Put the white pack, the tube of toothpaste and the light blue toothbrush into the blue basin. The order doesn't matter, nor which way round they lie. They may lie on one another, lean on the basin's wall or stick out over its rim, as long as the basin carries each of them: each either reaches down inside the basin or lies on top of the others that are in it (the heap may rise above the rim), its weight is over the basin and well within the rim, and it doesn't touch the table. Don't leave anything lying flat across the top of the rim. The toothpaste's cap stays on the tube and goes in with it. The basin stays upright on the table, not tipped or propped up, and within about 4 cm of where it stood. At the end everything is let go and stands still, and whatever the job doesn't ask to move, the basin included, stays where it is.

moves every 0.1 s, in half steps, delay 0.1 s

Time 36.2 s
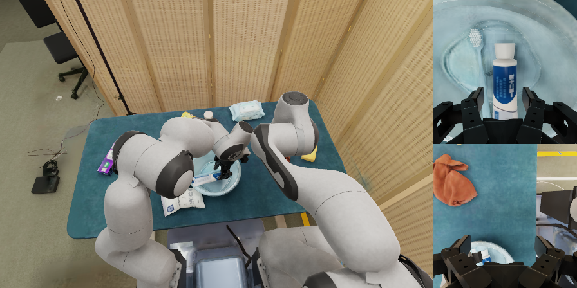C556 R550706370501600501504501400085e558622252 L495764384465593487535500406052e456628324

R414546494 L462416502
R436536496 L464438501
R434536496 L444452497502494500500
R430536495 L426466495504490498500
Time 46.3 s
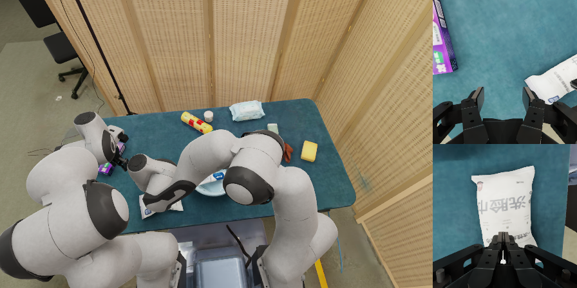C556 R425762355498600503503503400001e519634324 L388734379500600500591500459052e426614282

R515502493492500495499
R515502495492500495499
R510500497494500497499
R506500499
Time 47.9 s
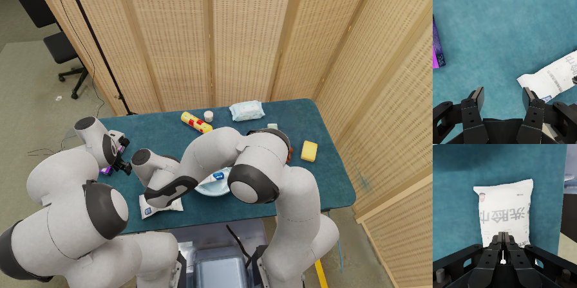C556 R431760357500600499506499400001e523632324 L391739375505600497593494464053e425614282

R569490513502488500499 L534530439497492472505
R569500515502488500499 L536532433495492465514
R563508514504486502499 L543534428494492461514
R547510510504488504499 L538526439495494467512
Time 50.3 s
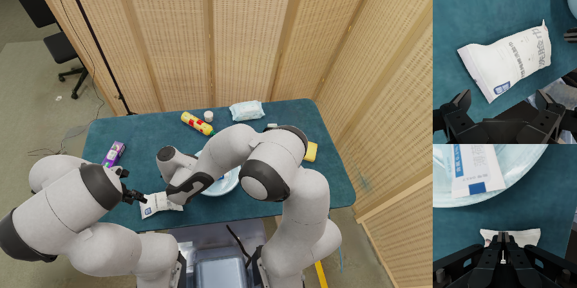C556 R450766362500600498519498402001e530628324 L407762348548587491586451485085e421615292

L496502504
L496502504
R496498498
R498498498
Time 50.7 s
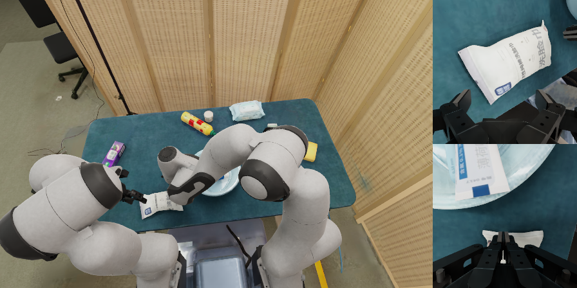C556 R451767363500600499520500402001e530628324 L407762348548587491585451484085e421615293

hold
hold
hold
hold
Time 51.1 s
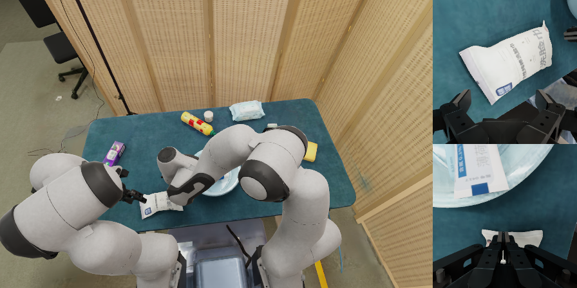C556 R450766362500600500520500402001e530628324 L406763348548587491586451484085e421615293

hold
hold
hold
hold
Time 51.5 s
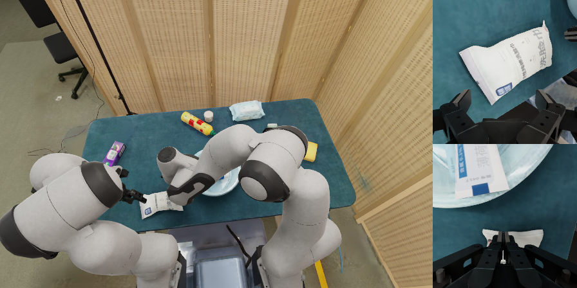C556 R450766362500600500519500402001e530628324 L406763348548587491586451484085e421615293

R502514498 L504518500
R506526499 L506538501500502500500
R506538499 L506556499
R502546498 L504568496
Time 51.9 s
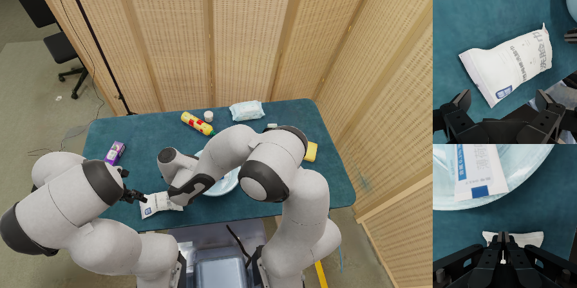C556 R451767363501600501519501402001e530628324 L407764349549587493585450484085e421616296

R496550498 L502568496496504502500
R492548497 L500562498496504502500
R490540499 L496546500496504502500
R490532499 L496532502
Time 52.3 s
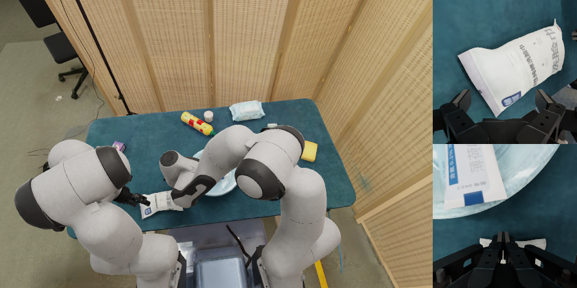C556 R453772362501600501519501402001e529630325 L408773348549587492585450484085e421618307

R488524501 L496522504
R488518503 L499518506
R488524503 L500518504
R488530503 L502522504
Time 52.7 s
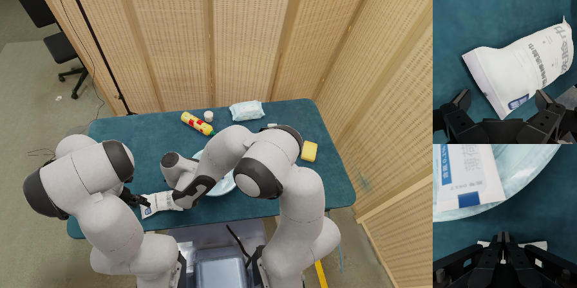C556 R453774362501600501519501402001e528631326 L408776348549587491585450484085e422620313

R488538501 L502520502
R488544501 L500518502
R486536501 L510514503
R486528503 L518510506
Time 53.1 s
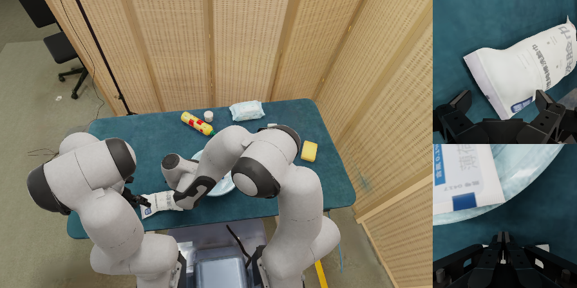C556 R453776362501600501519501402001e527632327 L408778349549587491585450484085e422621315

R484520504 L527508507
R483516506 L533506509
R483514506 L535506507
R485514505 L538504506
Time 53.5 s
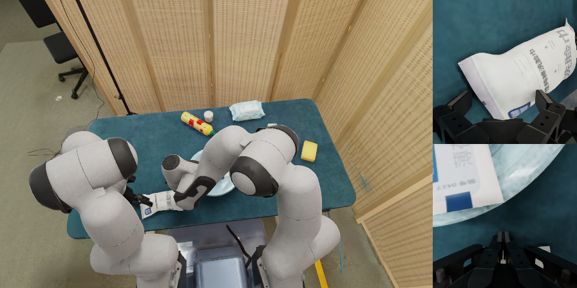C556 R453778362501600501519501402001e526633328 L410778350549587491585450483085e422621316

R490512503 L536500503496500500500
R494510501 L536496501494496495500
R494508499 L536480501491494491500
R494506499 L538464504489490485500
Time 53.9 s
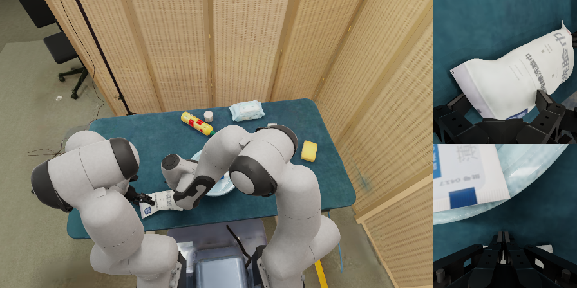C556 R452778362500600501519501402001e526633329 L412778351549587491585450483085e423621316

R494506499 L540446506486488481500
R492504499 L539430508484488476500
R492502499 L535420507484488474500
R492502497 L531414507485488472500
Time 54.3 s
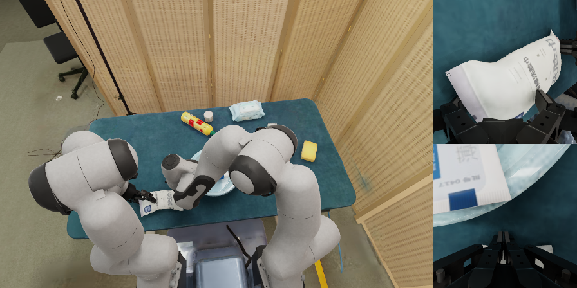C556 R452779363500600500519500402001e525634329 L415774352555583489582444490085e423620314

R494498497 L520432502488490479500
R496498496 L514436499488492481500
R498498496 L514442497486492481500
R500498496 L514444497486494483500
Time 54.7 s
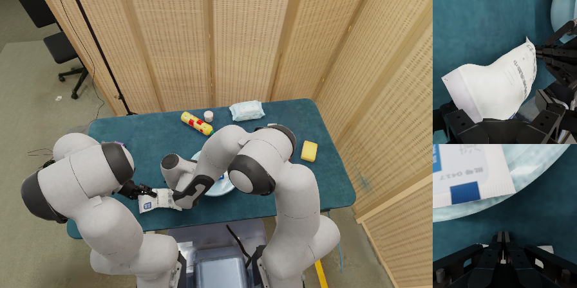C556 R451779363500600500519500402001e525634330 L418766354564576489576435496085e422619310

R502498496 L511456495489496487500
R502498496 L511458495489496489500
R504498498 L511460493489496489500
R504498498 L511460493487496487500
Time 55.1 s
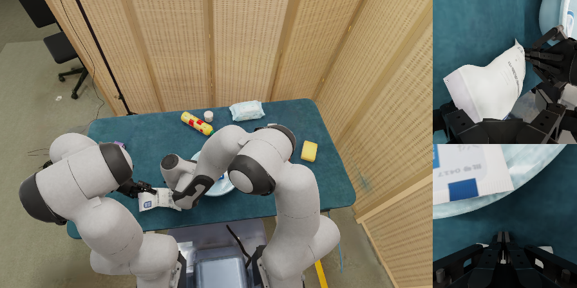C556 R451779362500600500519500402001e525634330 L420762355569572488572431500085e421619310

R504498498 L509460495489496489500
R504498498 L507464495489498491500
R504498500 L507468493489498491500
R506498501 L509468493489498491500
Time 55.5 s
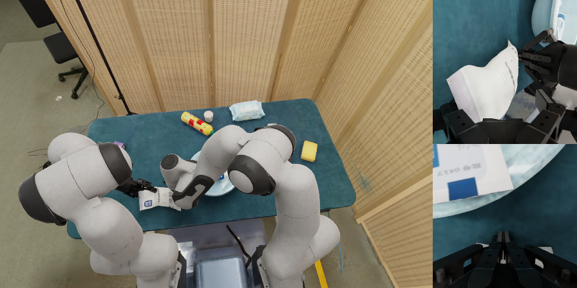C556 R451779362500600500519500402001e525634330 L421759356572568487569428503085e421619309

R506498501 L507472491491498491500
R506498501 L503476490491498493500
R506498501 L501480490492498495460
R504498498 L501482490492498497460
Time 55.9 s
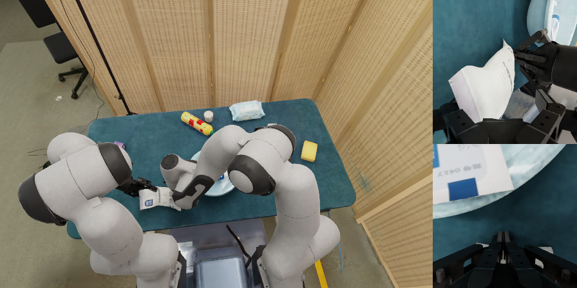C556 R451779362500600500519500402001e525634330 L422757356574566487567426504083e421619309

R504498498 L501482492492500497460
L501482492492500497460
L499484492494500497460
L499488494496500498460
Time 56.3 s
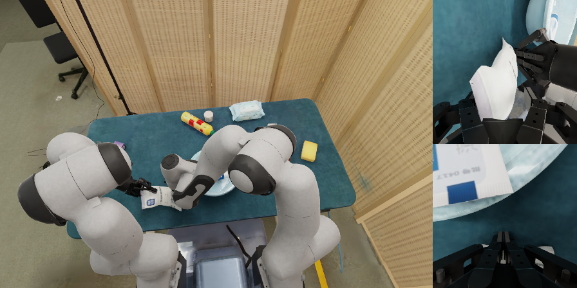C556 R451779362500600500519500402001e525634330 L422756356575565486566425506051e421619309

L500492496498500500460
L502496498500500500462
L504500500502502500470
L502504498502502502473
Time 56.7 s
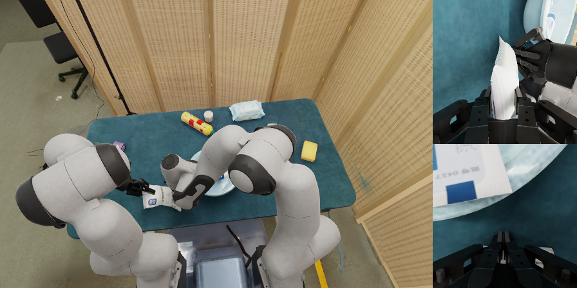C556 R451779362500600500519500402001e525634330 L421755355575564485565425508027e421619308

L502506498502500502473
L500506498500500502473
L500506498
L500506498
L500506498
L500506498
L500506498
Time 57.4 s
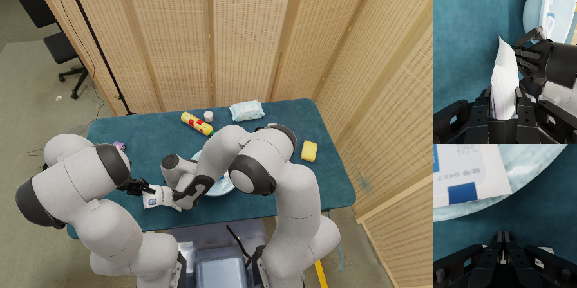C556 R451779362500600500519500402001e526634330 L422754355575564485566425507027e421618307

L500506498
L500506498
L500506498
L500506498
L500506498
L500506498
L500506498
R514474503 L500482498
R529446507 L500458498
R555412511500506500499 L500416500500496500490
R577386515502508498499 L500378504498490496490
R599376517504514498514 L509342509495482489490
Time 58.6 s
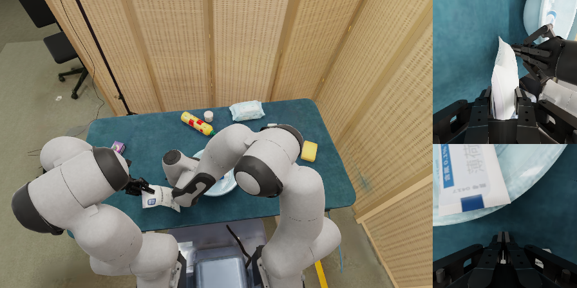C556 R454772363499600498518498402001e530630326 L421751355573566484568427508027e421617302

R611376517504516496508 L517322508490474483490
R609392512504516496535 L537348518488474481490
R601410512504516496531 L554380527488474481490
R593422511504516498524 L567412534486478481490
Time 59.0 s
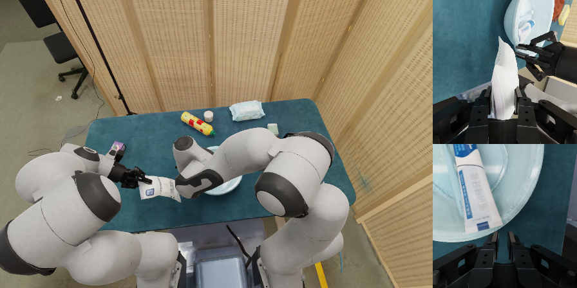C556 R468755366499600498509498400017e539620311 L424731357578562490563425520027e422615285

R564448506504510498515 L558442528490484483490
R558454505504508498532 L565472530488484481490
R556456507504508498525 L573492537486482479490
R561452512502510500522 L582506548484480476490
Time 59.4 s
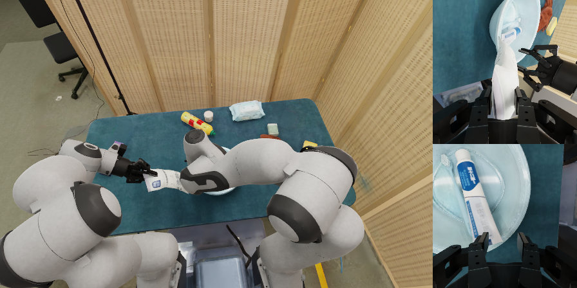C556 R478747367500600499503499400044e544616298 L432725362581558494557423530027e423615281

R549460513502508500514 L562510542488486483490
R547462514502508500521 L560520546485486485490
R545462512502506500516 L561526552484482482490
R547460512502506500512 L569530559484480480490
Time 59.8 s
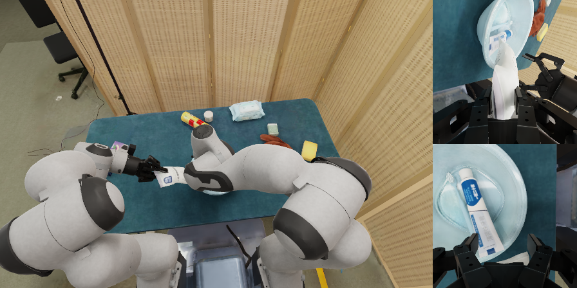C556 R485741368500600499499499400070e546615290 L442727366586551497548422540027e423615286

R539468512 L554526547487486485490
R535470511502504500507 L556528549487486485490
R531472509502504500507 L559528556486486483490
R533472509502504500505 L568530563486484483490
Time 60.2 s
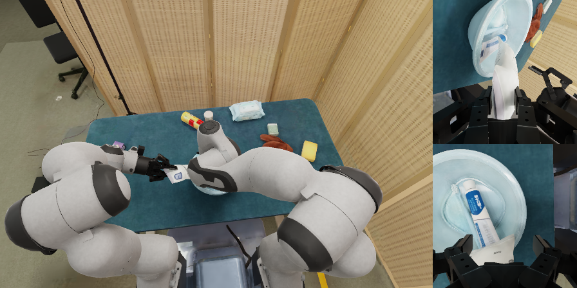C556 R490737369500600499497499400083e548615285 L451732371589546501539422549027e424615295

R527478509 L553524555489488487490
R519484508 L555530559489490487490
R512490505 L556532566489488485490
R508492505 L560536570489488485490
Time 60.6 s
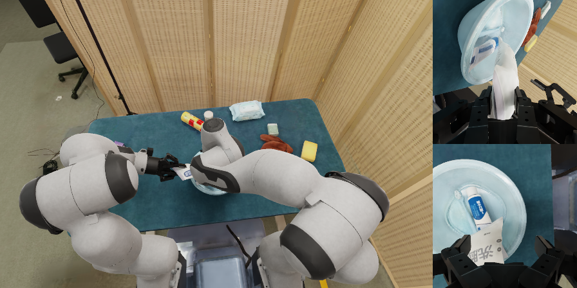C556 R493735370500600500495500400085e549615282 L460737375591540504531424557027e426617304

R505494507 L548532563491492487490
R503494506 L539536556495496491490
R502496504 L529534553499498494490
L523530550503498494490
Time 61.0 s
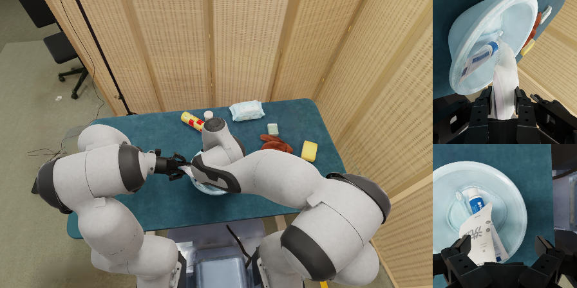C556 R494734370500600500495500400085e549615282 L467743380593537505526427563027e429619313

L522526546505498494490
L518524544507498495490
L516520542507498495490
L514518540509500495490
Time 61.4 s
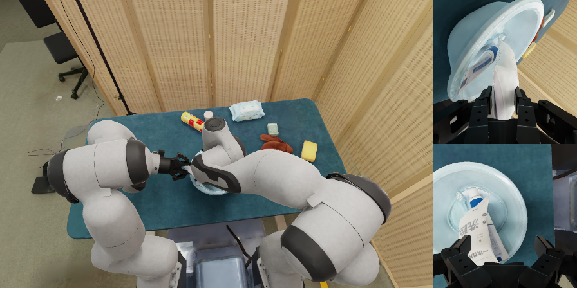C556 R494734370500600500495500400085e549615282 L470748382593537505525428565027e430622319

L514514540509500495490
L515514538509500495490
L515514538509500495490
L511510533508500497490
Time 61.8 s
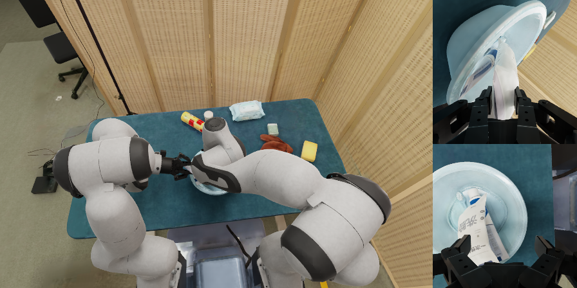C556 R494734370500600500495500400085e549615282 L471750383593536505524428565027e431623322

L509506531508500497490
L507504529508500497490
L505502529508500497490
L505502529508500497490
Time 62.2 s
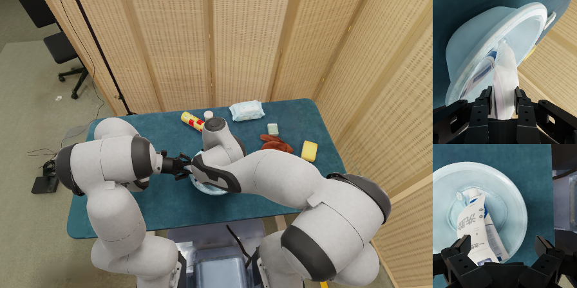C556 R494734370500600500495500400085e549615282 L472751384593536505524428565027e431624323

L505502529508500497490
L506502525508500497490
L502500516506500497490
L499498510
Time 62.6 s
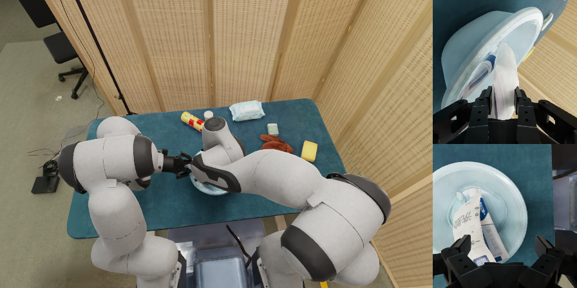C556 R494734370500600500495500400085e549615282 L472752386593536506524426563026e432625325

L498494504
L498490500
L498490498
L500492496
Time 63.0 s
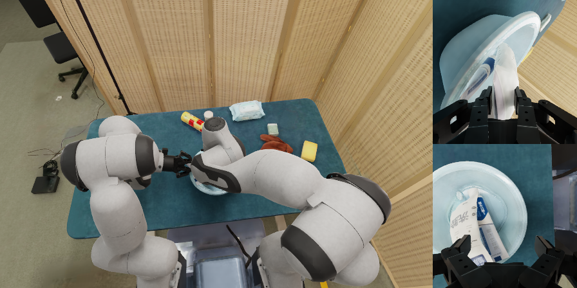C556 R493734370500600500495500400085e549615282 L472752388593535507524425562026e432626326

L502494496
L502496496
L502498496
L500498496
L500498496
L500498496
L500498496
L500498496
L500498496
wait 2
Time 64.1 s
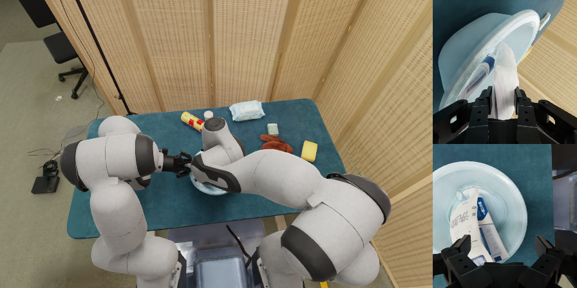C556 R493734370500600500495500400085e549615282 L472751387594534507523425562026e432626326

hold
hold
hold
hold
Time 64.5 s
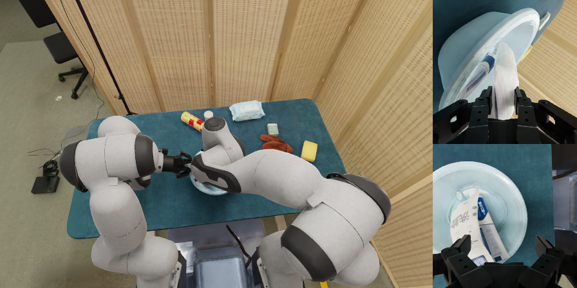C556 R494734370500600500495500400085e549615282 L472751387594534507523425562026e432625326

hold
hold
hold
L498502502500500500533
L498502502500500500533
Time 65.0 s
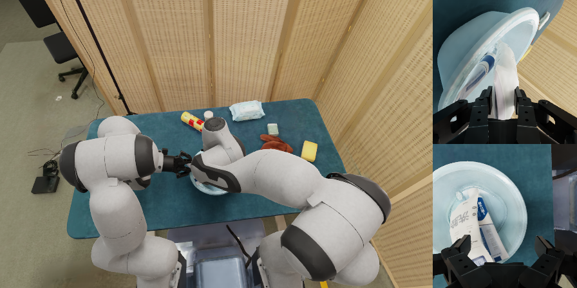C556 R494734370500600500495500400085e549615282 L472751387594534507523425562026e432625325

L498502502500500500533
L498502502500500500526
L498502502500500500518
L498502502500500500509
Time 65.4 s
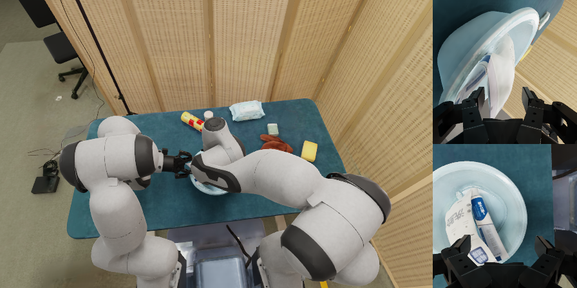C556 R494734370500600500495500400085e549615282 L472751387594534507523425562054e432625325

hold
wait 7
L484500498
L468498499
L440494496
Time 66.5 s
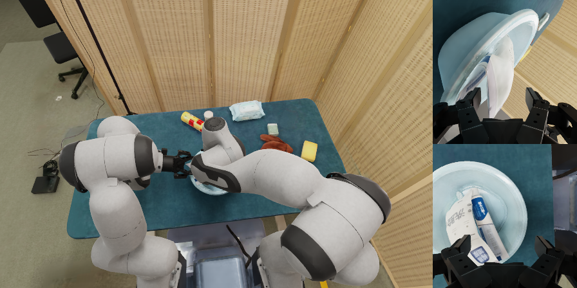C556 R493734370500600500495500400085e549615282 L471751387594534508523425562060e432625325

L418488492
L430488493
L434464494497502512500
L442442493496504524500
